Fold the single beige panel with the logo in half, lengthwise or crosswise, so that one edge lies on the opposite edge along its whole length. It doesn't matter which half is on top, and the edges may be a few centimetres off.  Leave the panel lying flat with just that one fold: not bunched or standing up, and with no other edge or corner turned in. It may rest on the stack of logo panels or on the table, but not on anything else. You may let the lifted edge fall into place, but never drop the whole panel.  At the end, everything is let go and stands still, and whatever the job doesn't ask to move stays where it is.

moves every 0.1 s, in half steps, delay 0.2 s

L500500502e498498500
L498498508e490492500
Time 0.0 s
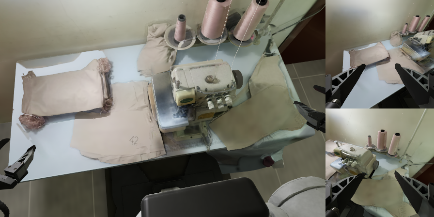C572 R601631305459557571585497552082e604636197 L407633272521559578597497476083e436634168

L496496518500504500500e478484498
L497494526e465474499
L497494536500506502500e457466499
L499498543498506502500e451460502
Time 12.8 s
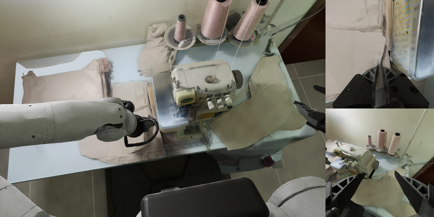C572 R601631305459557571585497552082e604636197 L486689293528595510594470515009e413574263

L501510494e512492511
L501508496e514488511
L498508498498500500492
L498506498
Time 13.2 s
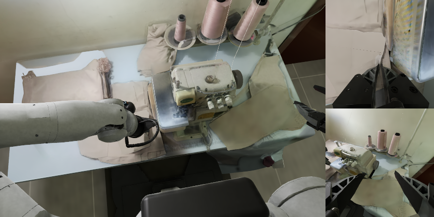C572 R601631305459557571585497552082e604636197 L486691293529595510594470515009e414574264

L499508496
L501508496
L501508496e511494508
L501508496e511492508
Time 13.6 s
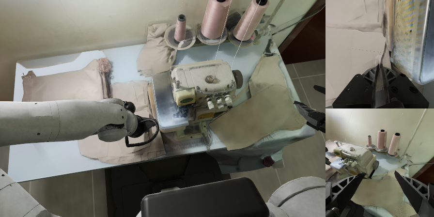C572 R601631305459557571585497552082e604636197 L486692293529595510594470515009e415574265

L499508496
L498506498
L501508496
L501508496
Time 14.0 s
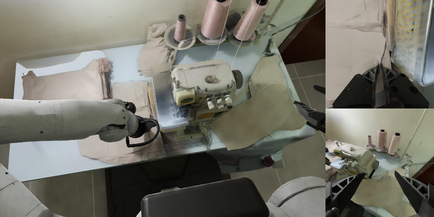C572 R601631305459557571585497552082e604636197 L487693293529595510594470515009e416573266

L501506494
L499504496
L499502496
L499502496
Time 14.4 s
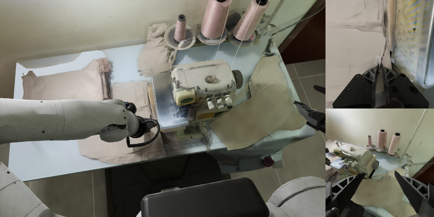C572 R601631305459557571585497552082e604636197 L487694293529595510594470515009e417574267

L499502496
L499502496
L499502496
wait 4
L500500500500500498514
L500500500500500498514
L500500500500500500511
hold
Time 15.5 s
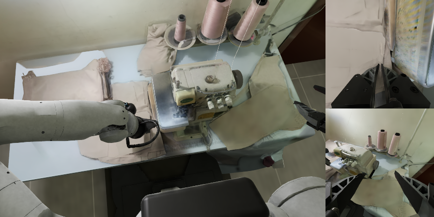C572 R601631305459557571585497552082e604636197 L487694292530595510594469516020e416574266

hold
hold
hold
L494466501502500500506
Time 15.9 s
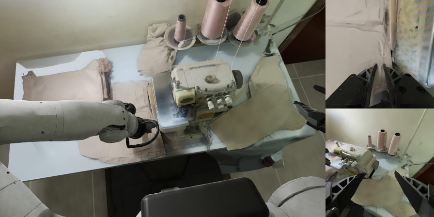C572 R601631305459557571585497552082e604636197 L487694292529595510594470515021e416573266

L485432501502500500506
L474414507502498498524
L466414507502498498521
L456414507502498500534e450474414
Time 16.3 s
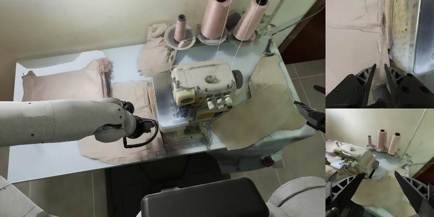C572 R601631305459557571585497552082e604636197 L485684291530595509594469515036e412568259

L451414508502498500523e447486408
L473444511504496499513
L492478511
L500496502
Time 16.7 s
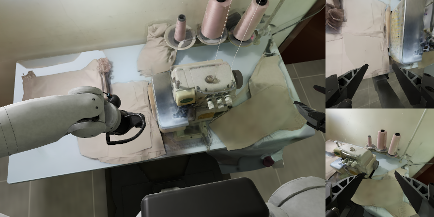C572 R601631305459557571585497552082e604636197 L477669292529595510594470515069e405564247

hold
hold
hold
hold
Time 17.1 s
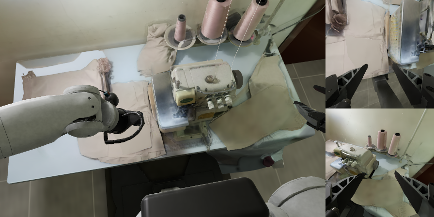C572 R601631305459557571585497552082e604636197 L477669292529595510594470515069e404563245

hold
hold
hold
hold
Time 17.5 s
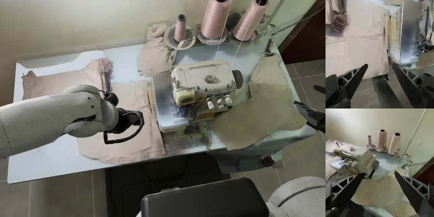C572 R601631305459557571585497552082e604636197 L477669292529595510594470516069e404563245

hold
hold
hold
hold
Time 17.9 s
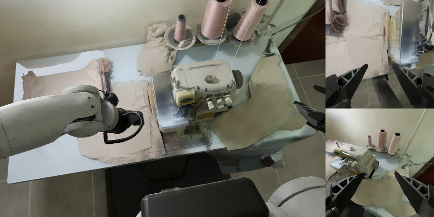C572 R601631305459557571585497552082e604636197 L477669292529595510594470516069e404563245

done
